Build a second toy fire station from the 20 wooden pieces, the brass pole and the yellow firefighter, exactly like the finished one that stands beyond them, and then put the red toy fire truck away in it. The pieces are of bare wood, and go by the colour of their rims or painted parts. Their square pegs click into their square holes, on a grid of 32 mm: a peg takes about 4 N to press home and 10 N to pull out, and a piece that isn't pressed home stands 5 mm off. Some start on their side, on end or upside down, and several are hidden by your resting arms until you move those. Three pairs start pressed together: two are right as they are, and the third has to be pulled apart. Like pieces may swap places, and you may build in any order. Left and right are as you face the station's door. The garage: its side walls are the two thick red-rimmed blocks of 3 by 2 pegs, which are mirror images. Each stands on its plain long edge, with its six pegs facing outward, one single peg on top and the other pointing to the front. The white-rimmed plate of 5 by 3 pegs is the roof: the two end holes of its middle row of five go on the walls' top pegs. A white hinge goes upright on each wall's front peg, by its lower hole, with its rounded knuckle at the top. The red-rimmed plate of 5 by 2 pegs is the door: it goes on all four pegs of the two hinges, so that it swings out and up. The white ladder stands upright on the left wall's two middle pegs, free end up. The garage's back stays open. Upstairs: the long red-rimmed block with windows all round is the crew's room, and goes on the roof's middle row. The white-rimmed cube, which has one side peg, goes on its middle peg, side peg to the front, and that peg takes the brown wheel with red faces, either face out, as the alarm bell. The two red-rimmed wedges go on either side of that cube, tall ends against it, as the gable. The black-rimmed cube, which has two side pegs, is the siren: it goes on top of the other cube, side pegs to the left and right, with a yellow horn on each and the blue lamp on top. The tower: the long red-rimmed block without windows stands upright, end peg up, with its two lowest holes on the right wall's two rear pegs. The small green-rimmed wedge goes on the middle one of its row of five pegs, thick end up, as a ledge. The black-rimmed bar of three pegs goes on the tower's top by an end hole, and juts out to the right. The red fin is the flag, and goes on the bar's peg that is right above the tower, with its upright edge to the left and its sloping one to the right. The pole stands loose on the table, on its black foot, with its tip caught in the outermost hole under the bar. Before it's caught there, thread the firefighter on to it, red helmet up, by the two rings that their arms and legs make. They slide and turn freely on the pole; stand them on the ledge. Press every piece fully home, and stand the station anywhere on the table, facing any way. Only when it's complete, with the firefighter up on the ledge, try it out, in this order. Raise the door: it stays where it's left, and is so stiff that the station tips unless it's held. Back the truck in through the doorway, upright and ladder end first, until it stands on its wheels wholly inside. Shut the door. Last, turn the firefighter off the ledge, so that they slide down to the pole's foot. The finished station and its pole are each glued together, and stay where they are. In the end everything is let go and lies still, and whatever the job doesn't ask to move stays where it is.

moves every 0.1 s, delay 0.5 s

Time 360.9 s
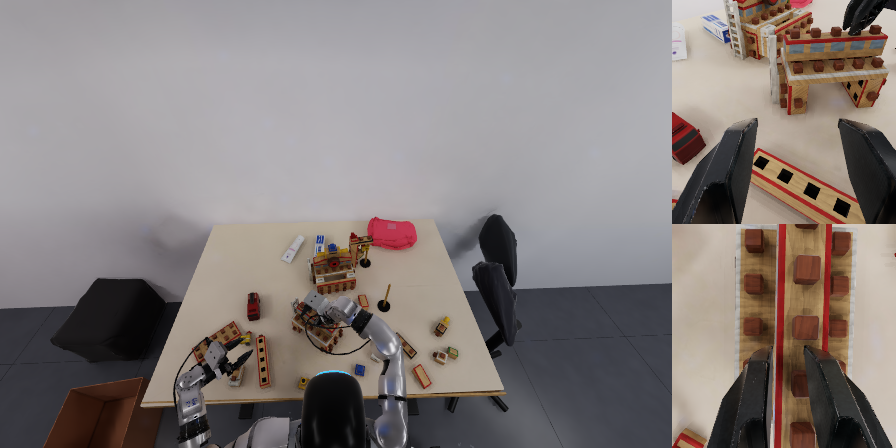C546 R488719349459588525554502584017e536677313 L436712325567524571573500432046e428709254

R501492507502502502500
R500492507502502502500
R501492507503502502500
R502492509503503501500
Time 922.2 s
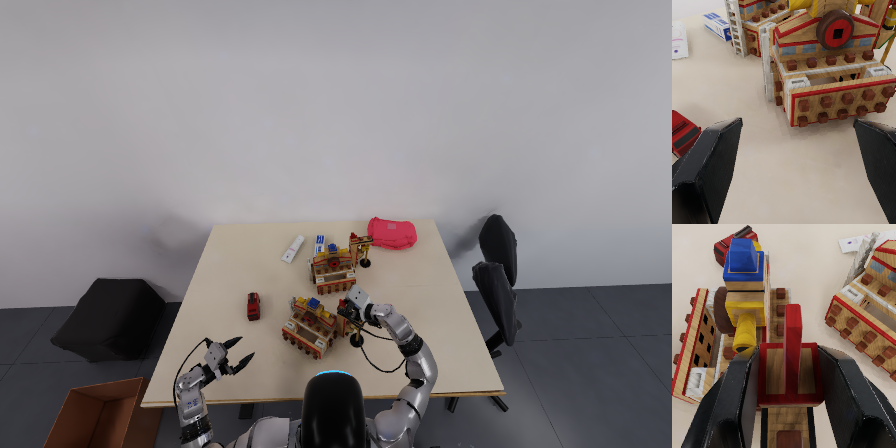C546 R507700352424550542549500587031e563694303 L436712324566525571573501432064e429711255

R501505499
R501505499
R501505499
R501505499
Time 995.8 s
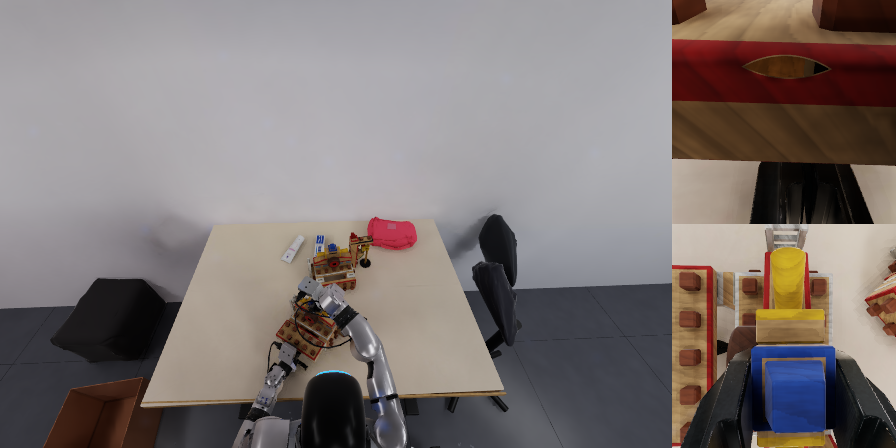C546 R483711357456586524549500587031e523674311 L477743343548511587587499451000e444728261

L502501501
L502500501
L502500501
L502501501
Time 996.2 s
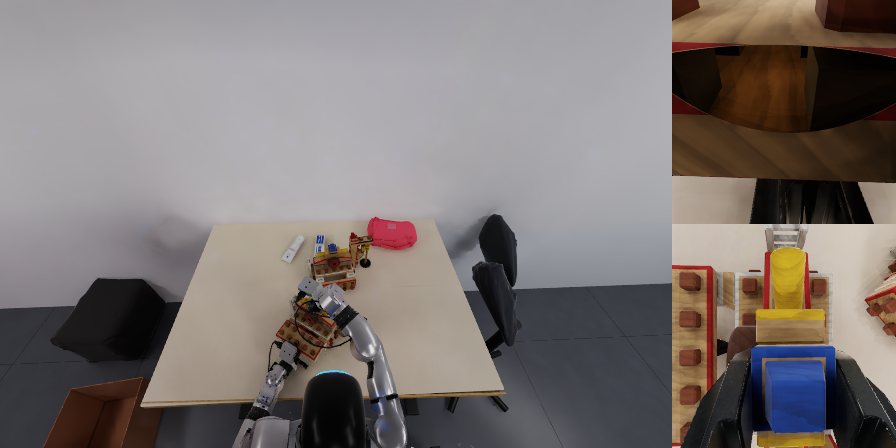C546 R483711357456586524549500587031e523674311 L477744343548512587587499451000e444728261

L502500501
L502500501
L503500501
L502500501
L497500492
L491500483
L484497474
L481493471
L488492481
L486489483501501500500
L481490478498501502500
L484492482
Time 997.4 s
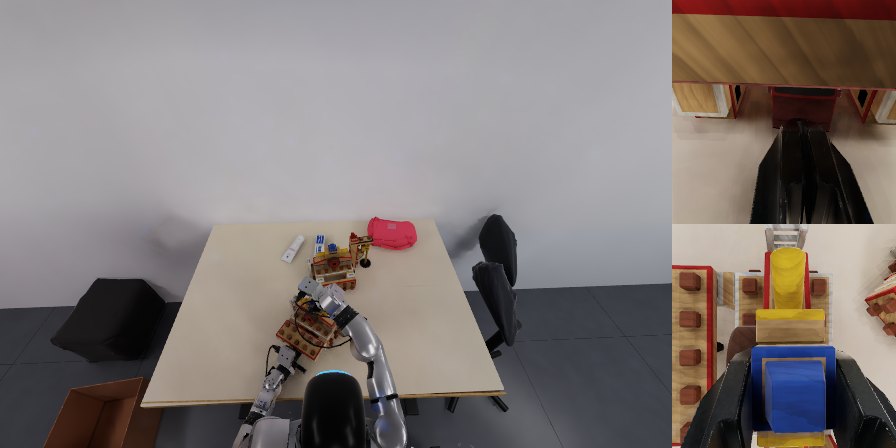C546 R483711357456586524549500587031e523674311 L474745339548514587588499452000e443727257

L485484487496500502525
L482478487493500504525
L480472488488500507518
L483465496488499507500
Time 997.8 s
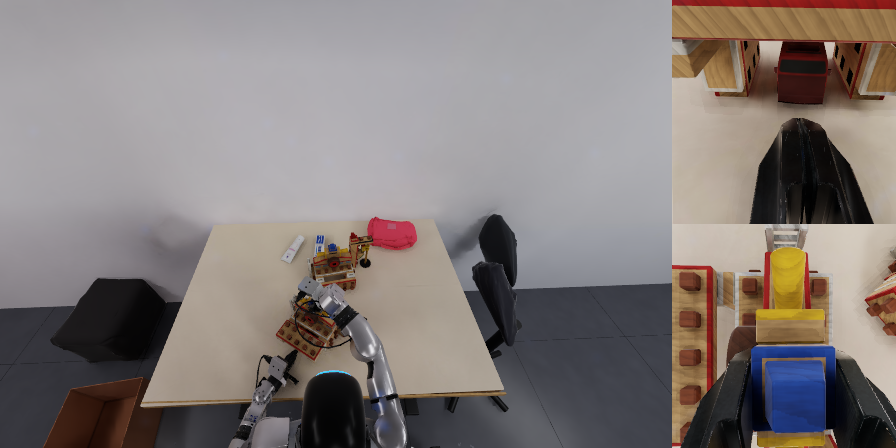C546 R483711357456586524549500587031e523674311 L469744330548515586587500451000e440722250

L489461506486499507500
L491462511485498508500
L496468516484498508500
L498475518484497508500
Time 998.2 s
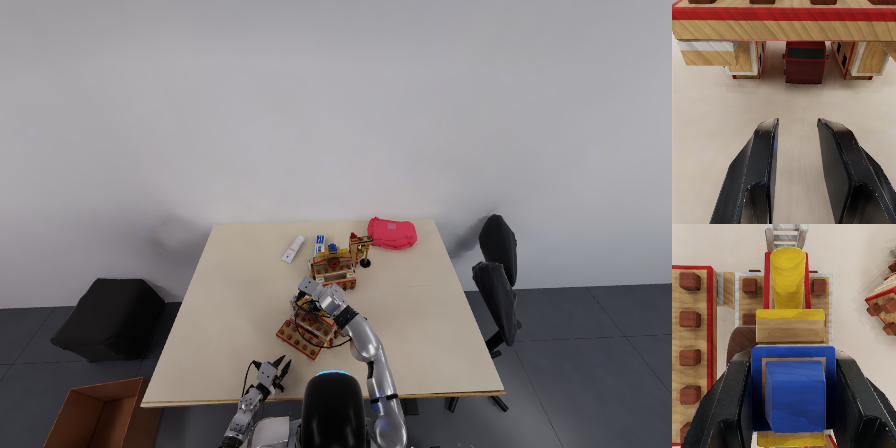C546 R483711357456586524549500587031e523674311 L462739323549525584587500450023e434713244

L500486516487497506500
L499496512489496504500
L497501510493496503500
L497503509493496503500
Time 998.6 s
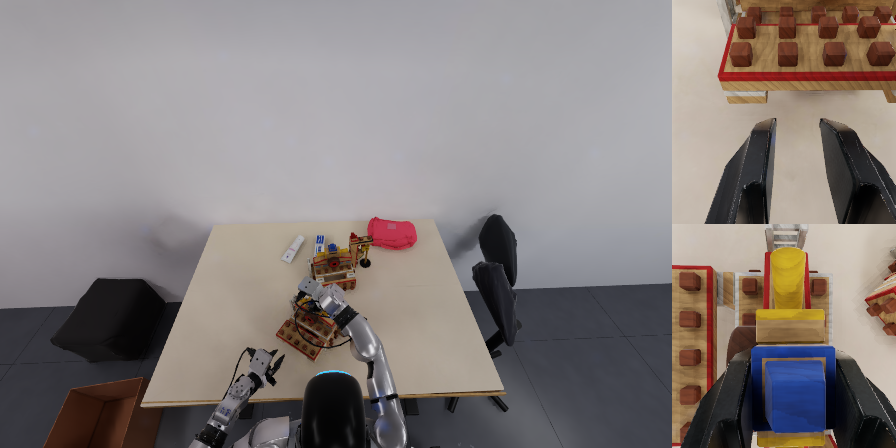C546 R483711357456586524549500587031e523674311 L459728324546541578586501449025e426700247

L496502507496496501500
L497502508499497500500
L497503509501497499500
L496501510
